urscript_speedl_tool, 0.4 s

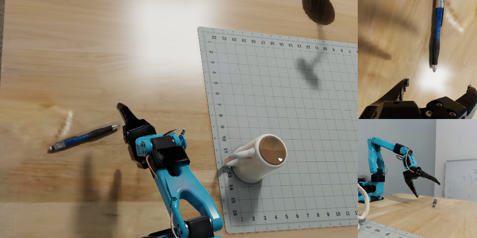R 172 738 275, -7 95 31, -44 -31 84, 77. Camera 784, 31 87 39, 94 -34 0

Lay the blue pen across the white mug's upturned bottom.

speedl(in_tool([0.102, 0.080, 0.018, 0.43, 0.16, -0.01]), a=5)
rq_move(85)
